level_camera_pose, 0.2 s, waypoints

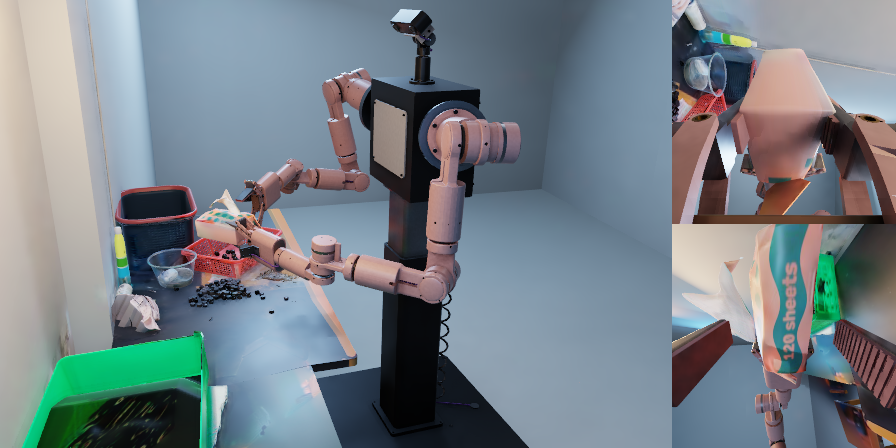R -256 559 1595, -39 18 -90, 5 98 17, 81. L -272 572 1515, -74 -8 67, -4 -99 -17, 43. Base. Camera 852, 0 34 94, 100 0 0
R436640649461518410505598517081 L432643629426492567496401483043 B500500500

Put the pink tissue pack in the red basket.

R435640646461518410505598517081 L432643629426492567496401483000
